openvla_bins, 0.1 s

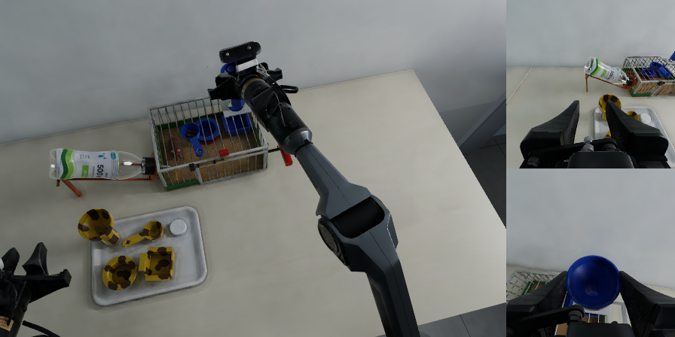R -38 -217 839, -31 -47 83, 93 -32 17, 71. L -380 144 607, -19 -55 81, 98 -17 11, 40. Camera 864, 0 -47 -88

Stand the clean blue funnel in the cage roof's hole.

128 128 128 128 128 128 146 128 128 128 128 128 128 103
